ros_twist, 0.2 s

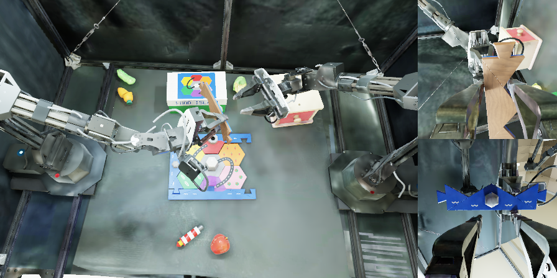R 120 -50 260, -45 89 1, -89 -45 1, 38. L 56 -1 270, 41 -86 -30, -13 27 -96, 29. Camera -271 19 890, 41 1 -91, 5 -100 1

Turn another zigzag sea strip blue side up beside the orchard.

right_twist: {linear: {x: -0.017, y: 0.041, z: 0.002}, angular: {x: 0.00, y: 0.00, z: 0.00}}
right_gripper: {position: 0.037}
left_twist: {linear: {x: 0.000, y: 0.000, z: 0.000}, angular: {x: 0.00, y: 0.00, z: 0.00}}
left_gripper: {position: 0.000}
